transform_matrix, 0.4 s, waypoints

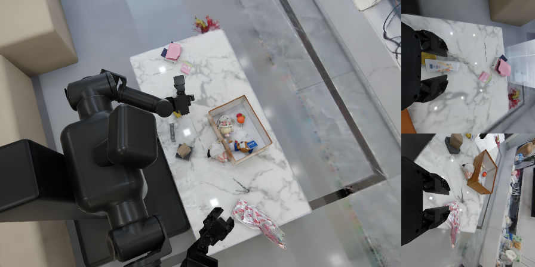R 287 -270 185, 64 30 -70, 42 -91 1, 36. L 306 367 54, 8 48 -87, 99 -17 0, 58. Camera 179 -232 1457, 11 26 -96, 93 -36 0
right matrix: 0.636 0.423 0.645 0.287 0.303 -0.906 0.295 -0.270 0.709 0.008 -0.705 0.185; gripper: 0.036
left matrix: 0.146 0.986 0.079 0.306 0.861 -0.166 0.481 0.367 0.488 -0.002 -0.873 0.054; gripper: 0.058

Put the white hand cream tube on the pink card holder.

right matrix: 0.637 0.423 0.645 0.287 0.304 -0.906 0.294 -0.270 0.709 0.009 -0.706 0.185; gripper: 0.037
left matrix: 0.143 0.987 0.077 0.308 0.861 -0.162 0.482 0.378 0.488 -0.003 -0.873 0.016; gripper: 0.056
